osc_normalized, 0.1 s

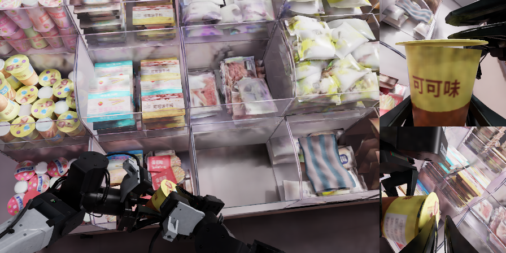R 201 -66 356, 77 51 -40, 64 -61 47, 12. L 183 -16 301, -12 -89 -44, -84 -15 53, 53. Camera 77 -74 945, 43 -4 -90, -7 -100 1

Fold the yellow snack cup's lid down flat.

[0.006, -0.027, 0.013, -0.027, 0.078, -0.038, 0.59, -0.007, 0.007, -0.017, 0.000, -0.029, -0.027, 0.74]
